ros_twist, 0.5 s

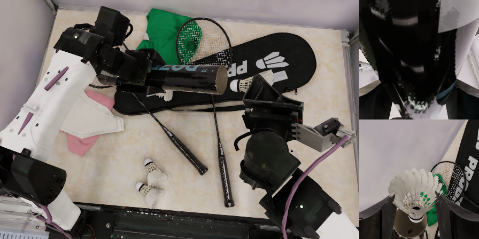R 353 -133 323, 94 -29 -15, -27 -43 -86, 49. L 415 98 189, 16 -48 -86, 97 -7 22, 62. Camera 154 23 771, 25 2 -97, 10 -99 0

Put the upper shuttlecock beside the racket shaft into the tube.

right_twist: {linear: {x: 0.018, y: 0.093, z: -0.048}, angular: {x: 0.00, y: 0.00, z: 0.01}}
right_gripper: {position: 0.047}
left_twist: {linear: {x: 0.000, y: 0.000, z: 0.000}, angular: {x: 0.00, y: 0.00, z: 0.00}}
left_gripper: {position: 0.021}
